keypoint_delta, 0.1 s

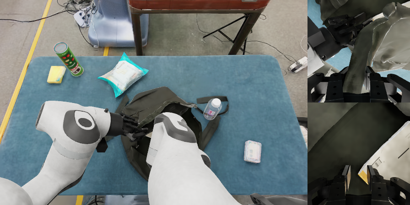R 38 830 158, -27 89 37, -50 -45 74, 26. L -47 653 179, 73 68 8, -47 41 78, 12. Camera 867, -1 92 40, 100 1 0

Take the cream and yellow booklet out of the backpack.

R493500505511505488506506497 L497504508505498483493507502
